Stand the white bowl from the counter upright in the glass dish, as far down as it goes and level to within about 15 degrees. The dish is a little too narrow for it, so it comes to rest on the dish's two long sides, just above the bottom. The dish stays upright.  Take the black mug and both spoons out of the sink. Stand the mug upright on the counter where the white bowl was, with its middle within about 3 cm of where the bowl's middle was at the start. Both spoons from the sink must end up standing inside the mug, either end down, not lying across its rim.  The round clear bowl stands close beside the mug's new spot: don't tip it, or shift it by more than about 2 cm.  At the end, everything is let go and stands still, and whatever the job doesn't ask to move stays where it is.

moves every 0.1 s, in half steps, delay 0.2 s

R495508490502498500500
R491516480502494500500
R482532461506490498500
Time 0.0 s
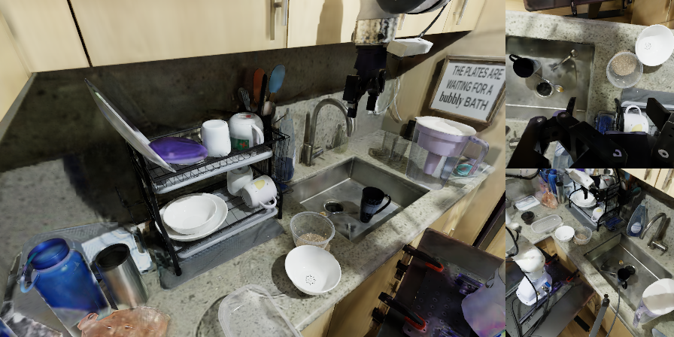C530 R572556410502600494422498437089e647485321

R475544443510486497500
R465566416514480497492
R462580396518474497492
R459592378522470495489
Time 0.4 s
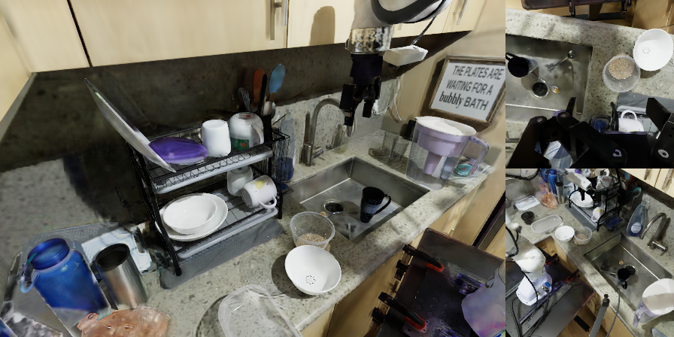C530 R567562404504600495427500432087e647485320

R461598372524470495495
R461600370526468497491
R461602372526468497495
R461600376526468497491
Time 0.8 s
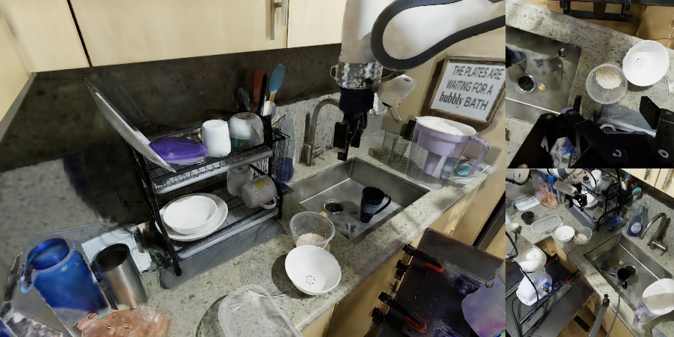C530 R558577384508600504439508421075e650486315

R459600378524468497495
R458598382524468497491
R454600382524468497495
R448606385522466495491
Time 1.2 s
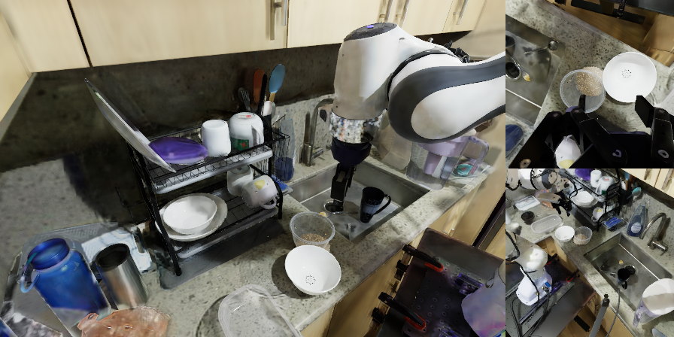C530 R551593363508598516454518413065e649486313

R444612385520466495495
R442626397520464493489
R441638407520464493494
R451648439518464493490
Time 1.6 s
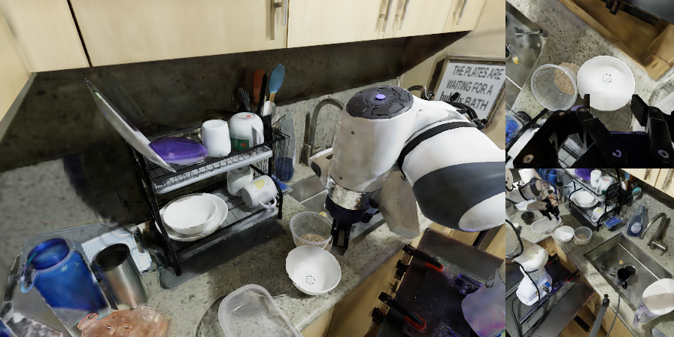C530 R544609345507595530471531409056e640486315

R456652464514468493500
R464628494506476494493
R470604508502484494500
R474564509498492498500
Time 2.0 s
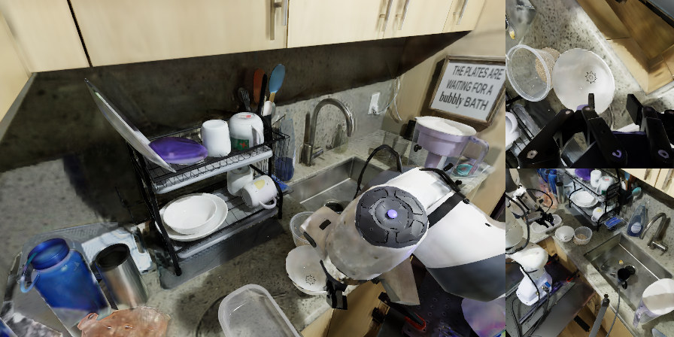C530 R540629338504590543490543410045e622487323

R476532505
R480510503
R482498503
R486494505
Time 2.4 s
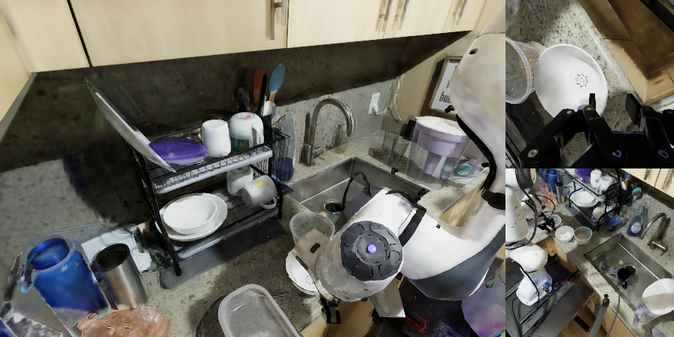C530 R539638339505591542494542409044e611490331

R488494505
R492496504
R496498504
R498498504
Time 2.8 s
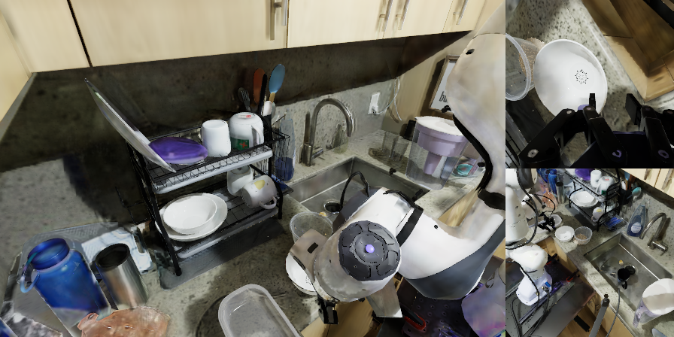C530 R537637339503591542494542410044e611490331

hold
hold
hold
hold
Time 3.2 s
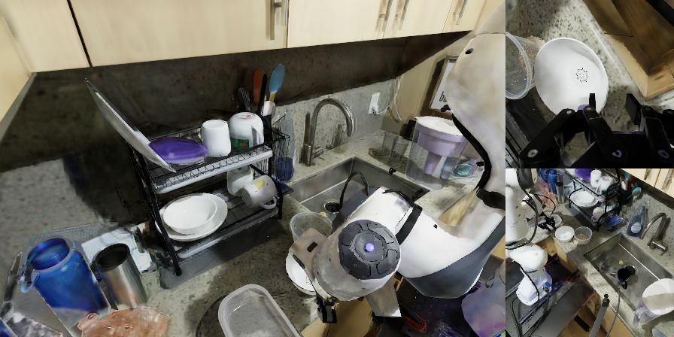C530 R537637339503591542494542409044e610490332

hold
R500514508
R501530518
R503552526500500498494
R506574530498500498494
R505574522496502496493
R503566516494502496500
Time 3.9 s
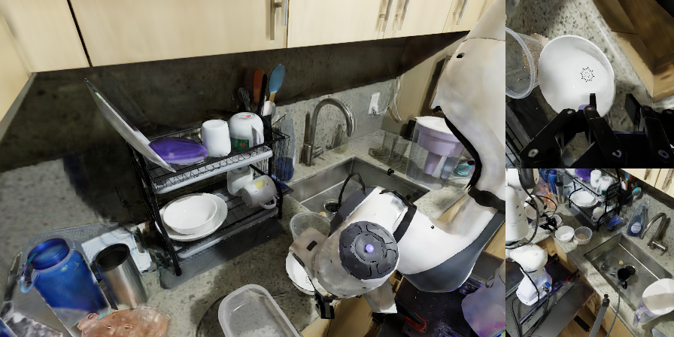C530 R537641344501590544495544410037e608491334

R496544504496502496500
R494526498
R494514494
R494508494
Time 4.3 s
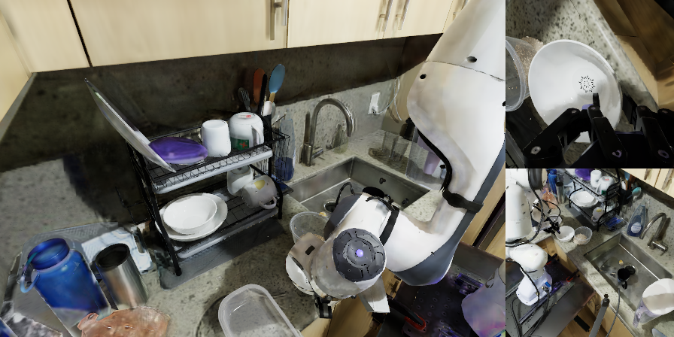C530 R538648347503590543495543410035e603494339

R496508496500502500464
R498510496500502500464
R500510496500500500467
R500508498500500498478
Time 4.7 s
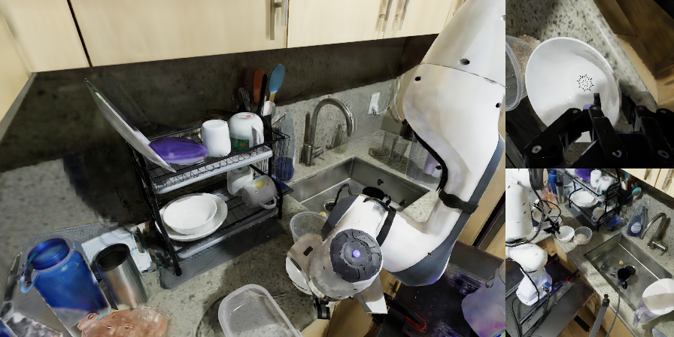C530 R537648346503591542494542410022e602495340

R500504498500500498489
R500502498500500500495
R495482484500500500495
R492462470500500500495
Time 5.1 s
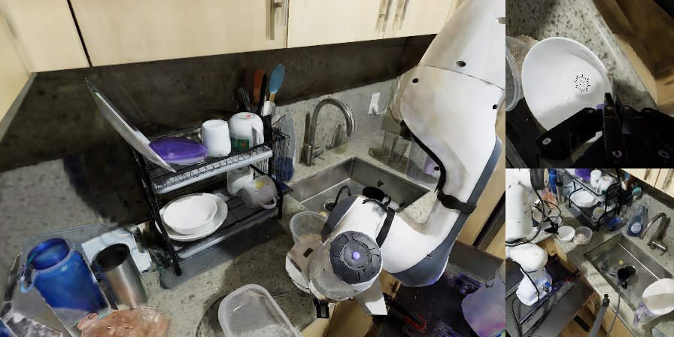C530 R537649346503591542494542410005e602495340

R488430461
R486398459
R488392473506498500495
R495396486508496500495
R506424500510496497495
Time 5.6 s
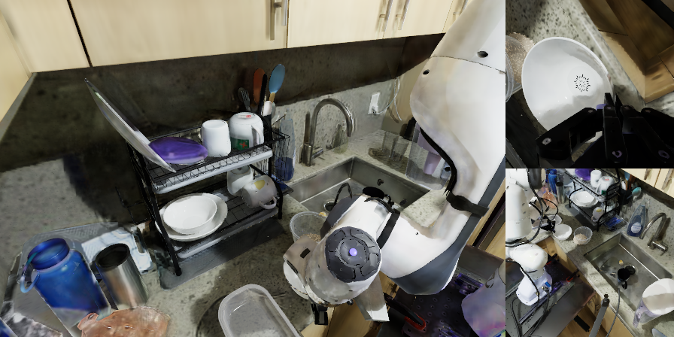C530 R534642339503592538493538408005e605493336

R514452507508498498495
R521472509506498496495
R523482509506498496495
R520482507504498496495
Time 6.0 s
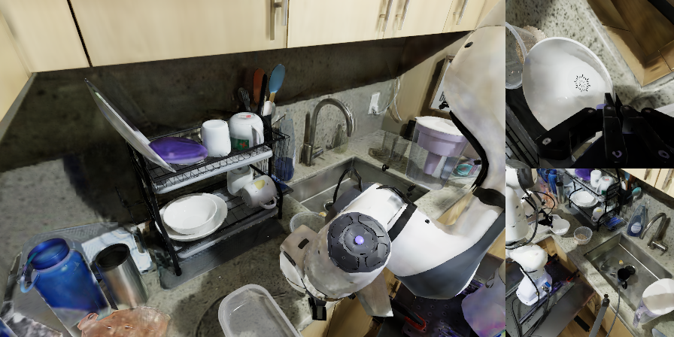C530 R532635338501592540493540409005e611490331

R518482507504498496495
R514482507
R510484505
R506488502
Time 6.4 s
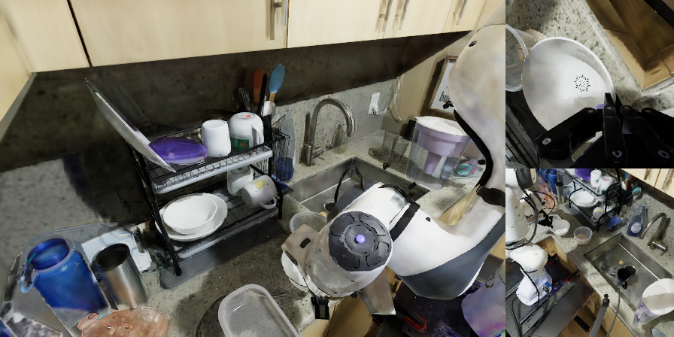C530 R534634338503591541494541409005e612489330

R502494500
hold
hold
R498506498
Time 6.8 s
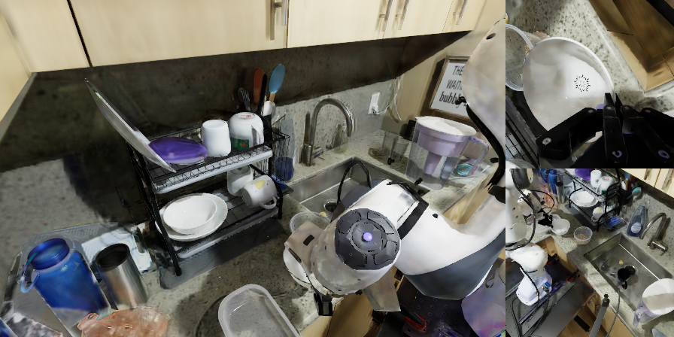C530 R534632339503591542495542410005e614488329

R498506498
R498506498
R498506498
R498506498
R498506498
R498506498
R498504500
R496502500
R496500500
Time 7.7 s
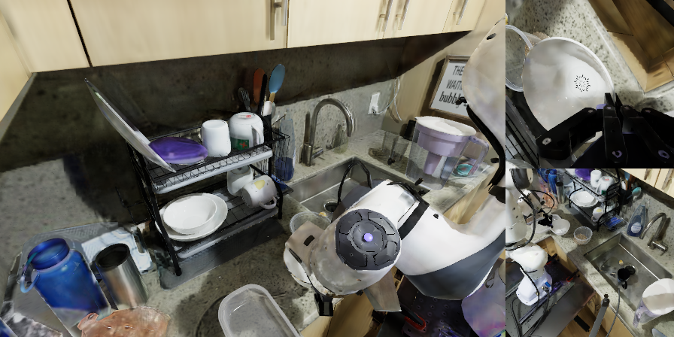C530 R535632338503591542495542409005e614488329

R494500500
R494500500
R496500502
hold
hold
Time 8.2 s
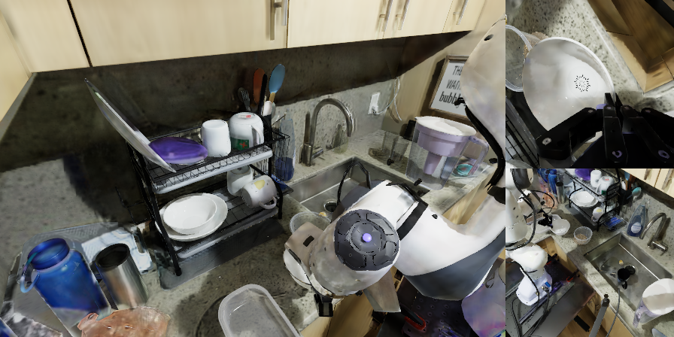C530 R534632338503591542495542409005e614489329

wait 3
R483496479502494500495
R468494460502488500495
R440492425502478500495
R420490398502470500495
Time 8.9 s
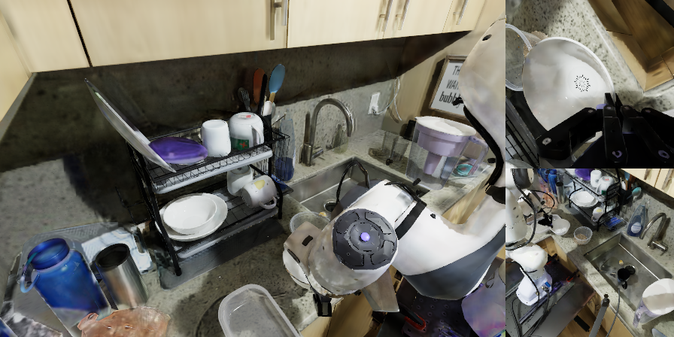C530 R533632337502591541496542409005e612489329

R403494377502462498495
R395500368502460498495
R397518373500462496495
R402534383500464496495
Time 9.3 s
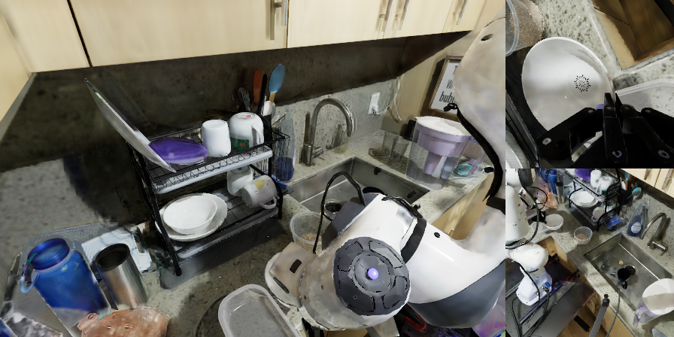C530 R520630320493591542511542410005e605492329

R432558422500476496495
R460574456500486496495
R479574485502494496495
R490564497
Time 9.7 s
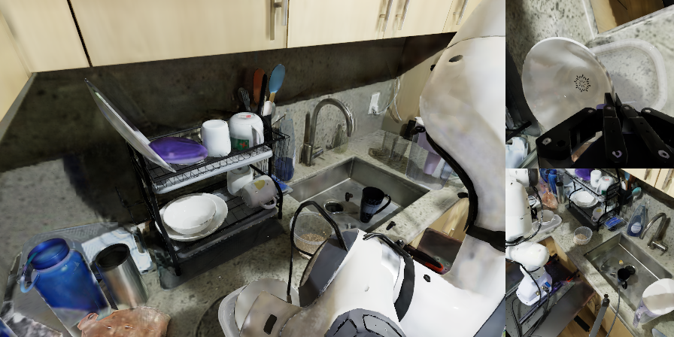C530 R509635306488591540525542413005e594498331

R492546498
R494532494
R496522494
R500518494
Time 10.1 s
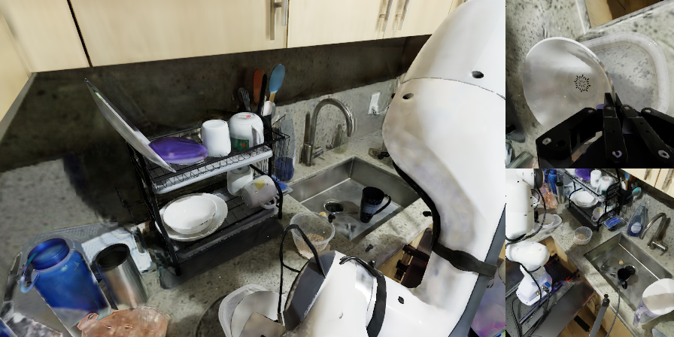C530 R508644306489591540527541413005e587504332

R502512496
R502508498
R502504498
R502504498
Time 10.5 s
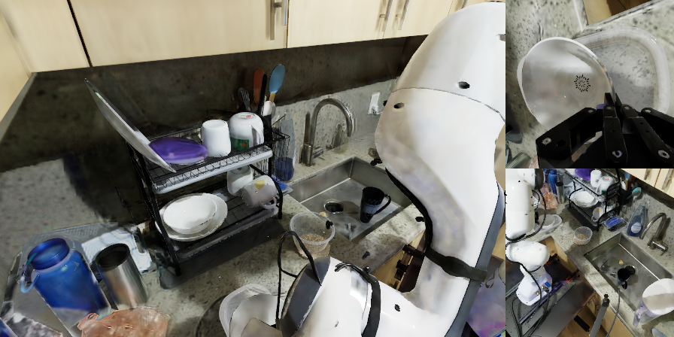C530 R508646306489591540527541413005e585505332

R502502498
R504502498
R504502498
R504502498
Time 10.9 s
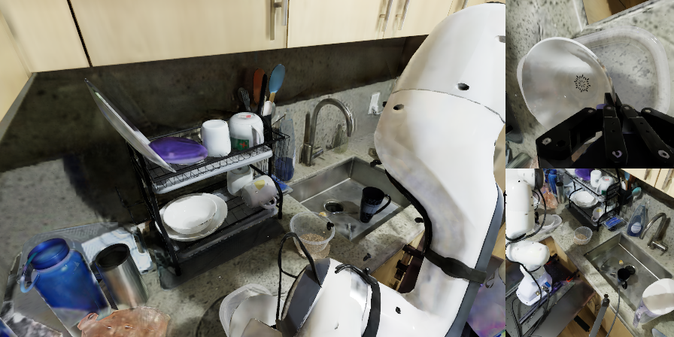C530 R508646306489591541526542413005e585505332

R504502498
R504502498
R504502498
R504502498
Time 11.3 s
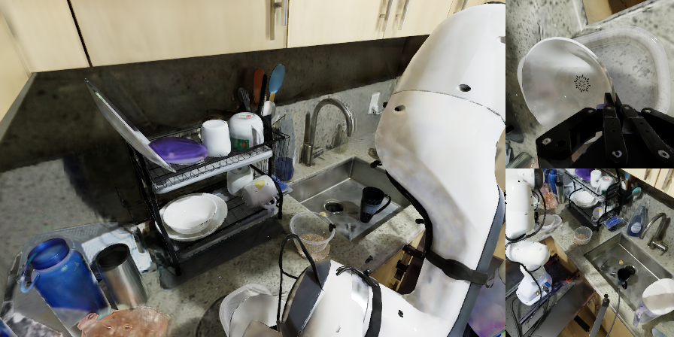C530 R508646306488590541526543413005e585505332

R504502498
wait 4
R502500500498500500522
R502500500498500500522
R502498500498500500521
R498496500498500500511
R498474492
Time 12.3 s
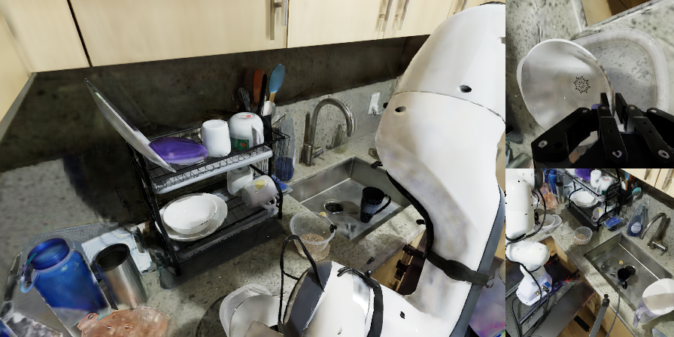C530 R509646306489590541526543413025e585505331

R499452484
R504410472498502500506
R510372469500502500506
R529360520500506502508
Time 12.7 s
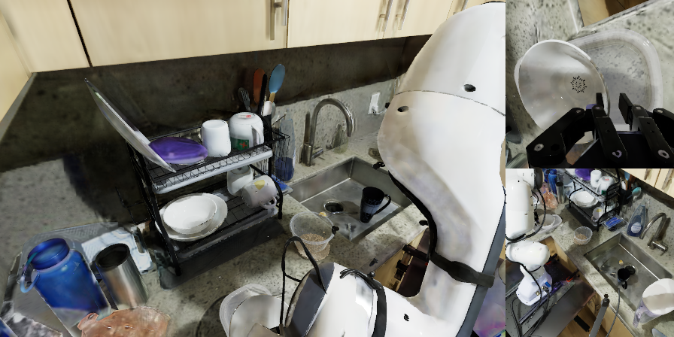C530 R509644302489591540525541412028e587503331

R546366576500512502500
R566402637500518502500
R575438672498520502500
R578462682494522504500
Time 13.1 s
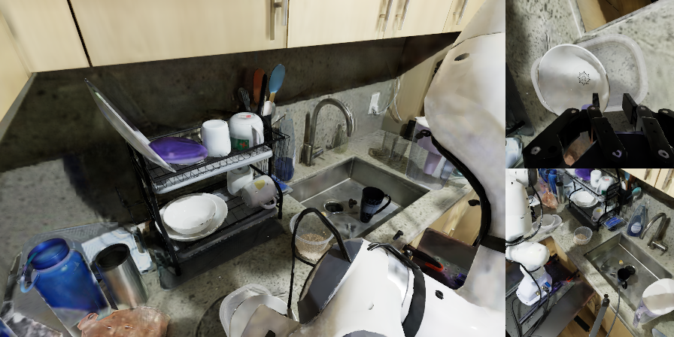C530 R513628306492592539519540410036e599495329

R580474682492522504500
R580474676492522506500
R579474670492522506500
R581472664492520506500
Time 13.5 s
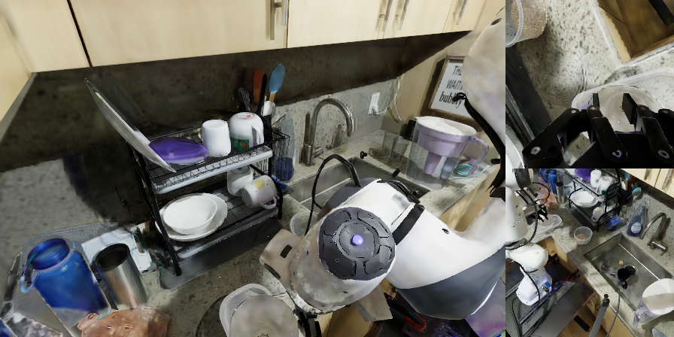C530 R524625333497593537506537407036e614489328

R585474662494520506500
R589476657494520508500
R592480653494522508500
R598482649492522508500
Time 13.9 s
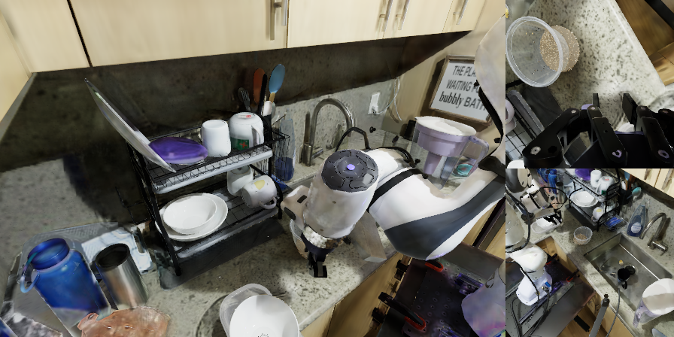C530 R536624358501594533493533406036e623486327

R600484645492522508500
R604486641492522508505
R608490638494522506505
R611492634494520506500
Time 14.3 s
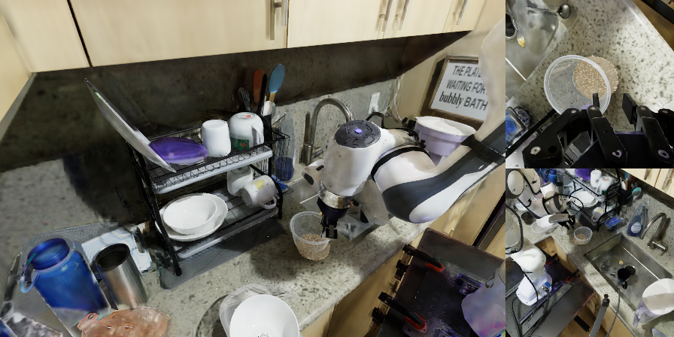C530 R552624381504596529479529407037e629485327

R613494634494520506500
R613494632492520508500
R613496634492522508500
R611498634494522506500
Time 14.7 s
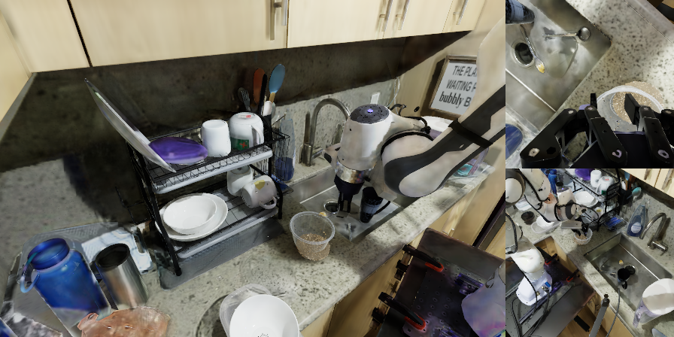C530 R570625401507597525466525410041e633485330

R610504636494522506500
R606506642492520506500
R606510646492520504500
R606518652492522504500
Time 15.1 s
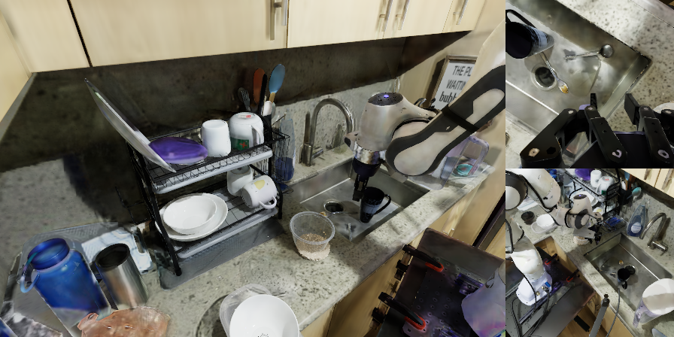C530 R589625419508598520453521414041e634485336

R606526652492524504500
R602554647492524502500
R598578641492526502500
R577608618492524502500
